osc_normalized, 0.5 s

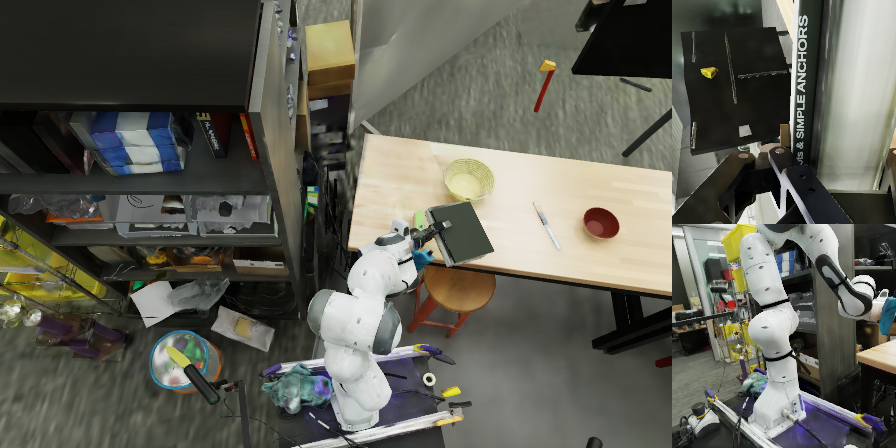R 413 -400 218, 28 -94 -20, 7 22 -97, 50. Camera -170 107 1564, 44 -9 -89, -17 -98 1

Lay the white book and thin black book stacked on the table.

[0.021, -0.241, -0.271, 0.025, 0.100, 0.118, 0.71]
